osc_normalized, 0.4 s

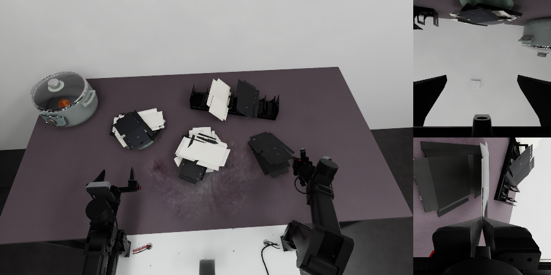R 308 -372 109, 83 15 -53, 51 16 84, 0. L 243 319 183, 99 0 -14, -1 100 -9, 106. Camera -97 -3 986, 51 -1 -86, -3 -100 -1

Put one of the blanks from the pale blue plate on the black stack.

[-0.035, -0.025, -0.165, -0.002, -0.011, 0.000, 1.00, 0.000, 0.000, 0.000, 0.000, 0.000, 0.000, -1.00]
